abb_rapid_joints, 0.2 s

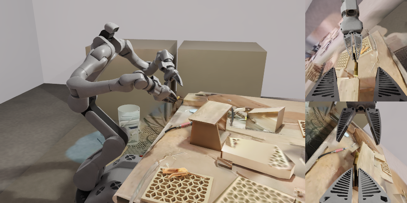R joints -85 -64 37 -120 16 9 57, 471 -226 313, 50 67 -55, 76 -4 65, 14. L joints 22 39 34 -136 6 30 -60, 455 -132 346, 26 -82 -50, -74 16 -65, 118. Base. Camera 615 -1765 867, -17 92 -34, 98 18 0
T_ROB_R: MoveAbsJ [-85.1,-64.1,37.5,-119.8,15.9,8.6,57.4], vmax, fine, tool0;
T_ROB_R: g_MoveTo 13.5;
T_ROB_L: MoveAbsJ [21.8,39.0,33.5,-135.8,6.0,29.6,-59.9], vmax, fine, tool0;
T_ROB_L: g_MoveTo 118.0;
Set_base [0.0,0.0,0.0];

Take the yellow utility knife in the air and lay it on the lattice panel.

T_ROB_R: g_MoveTo 0.0;
T_ROB_L: MoveAbsJ [21.8,39.2,33.5,-135.8,5.7,29.5,-59.8], vmax, fine, tool0;
T_ROB_L: g_MoveTo 119.6;
Set_base [-0.1,0.0,0.0];
